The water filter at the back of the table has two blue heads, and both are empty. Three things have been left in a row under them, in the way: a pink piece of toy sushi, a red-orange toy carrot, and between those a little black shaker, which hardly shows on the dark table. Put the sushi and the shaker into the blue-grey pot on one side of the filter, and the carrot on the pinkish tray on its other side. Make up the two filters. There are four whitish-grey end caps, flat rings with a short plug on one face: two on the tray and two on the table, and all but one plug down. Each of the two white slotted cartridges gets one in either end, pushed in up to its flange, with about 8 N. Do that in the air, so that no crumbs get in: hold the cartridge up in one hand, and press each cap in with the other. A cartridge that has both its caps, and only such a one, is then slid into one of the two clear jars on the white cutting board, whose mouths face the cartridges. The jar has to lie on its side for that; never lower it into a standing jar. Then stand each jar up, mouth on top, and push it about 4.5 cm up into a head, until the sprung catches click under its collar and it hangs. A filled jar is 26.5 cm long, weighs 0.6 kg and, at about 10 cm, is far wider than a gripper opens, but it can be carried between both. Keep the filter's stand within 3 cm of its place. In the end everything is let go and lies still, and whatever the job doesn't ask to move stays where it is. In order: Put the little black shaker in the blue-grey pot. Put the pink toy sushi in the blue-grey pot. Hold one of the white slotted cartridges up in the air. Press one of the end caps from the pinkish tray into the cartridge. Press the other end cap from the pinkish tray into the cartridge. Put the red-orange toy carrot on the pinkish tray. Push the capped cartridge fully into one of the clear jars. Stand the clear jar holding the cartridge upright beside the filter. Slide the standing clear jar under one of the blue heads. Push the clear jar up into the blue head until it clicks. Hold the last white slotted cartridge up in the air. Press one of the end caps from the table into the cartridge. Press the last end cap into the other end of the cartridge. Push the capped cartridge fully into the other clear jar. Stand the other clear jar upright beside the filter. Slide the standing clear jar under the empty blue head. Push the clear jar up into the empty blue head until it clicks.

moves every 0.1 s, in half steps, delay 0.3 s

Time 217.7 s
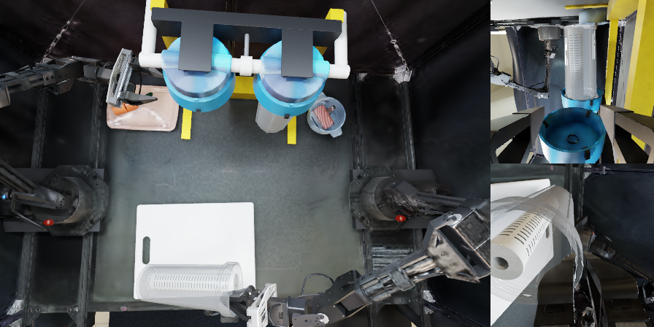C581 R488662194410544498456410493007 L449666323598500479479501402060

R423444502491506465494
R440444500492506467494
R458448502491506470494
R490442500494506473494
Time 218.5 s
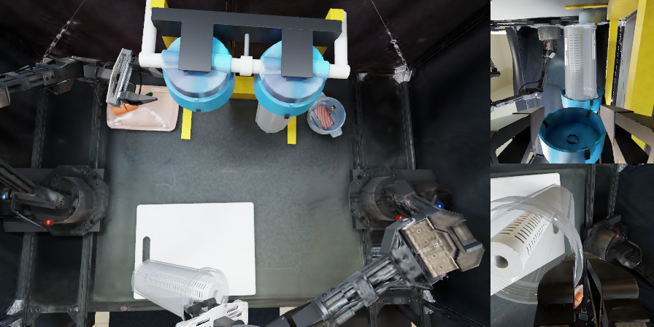C581 R472647196435576502424435500007 L449666323598500479479501402060

R564420526495502496494
R562420545493502505494
R559430561494502509494
R545444559497502509494
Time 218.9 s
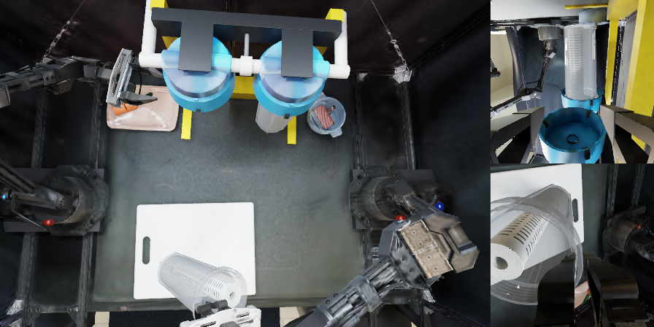C581 R481643199447585506415447504007 L449666323598500479479501402060

R538450566495504511494
R542454568495504511494
R540456562495502511494
R541460564497502509494
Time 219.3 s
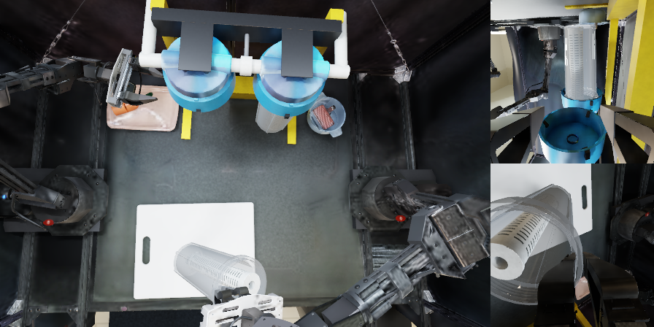C581 R490640208448585506415448506007 L449666323598500479479501402060

R542464565497502509494
R539466561497502509494
R540466562497502509494
R541468567497502509494
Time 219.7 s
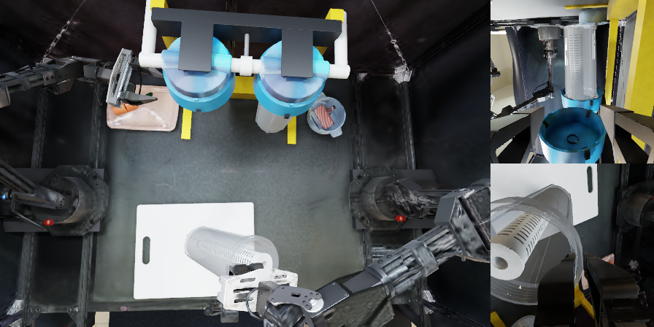C581 R498639219449586507415448509007 L449666323598500479479501402060

R537470562497502509494
R539472563497502509494
R541474564497502509494
R538476559498502508494
